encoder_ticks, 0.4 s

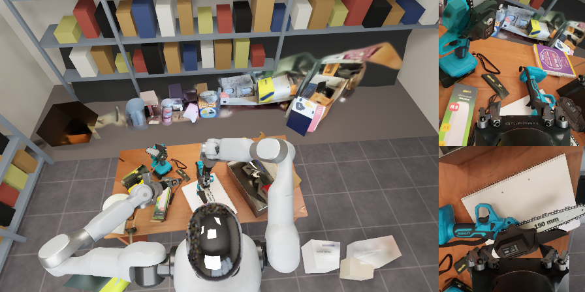R joints 45 86 -105 81 -98 32 40, 464 47 156, -12 21 -97, -99 -2 12, 84. L joints 32 -9 27 -121 -118 21 -26, 476 202 177, 58 -40 -71, -10 -90 42, 63. Camera -140 -8 1393, 56 -3 -83, -8 -100 -1
2557,3021,850,2972,938,2407,2507,84,2413,1944,2355,674,701,2282,1747,63

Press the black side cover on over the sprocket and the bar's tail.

2542,3031,865,2951,902,2404,2533,60,2413,1944,2355,674,701,2282,1747,64
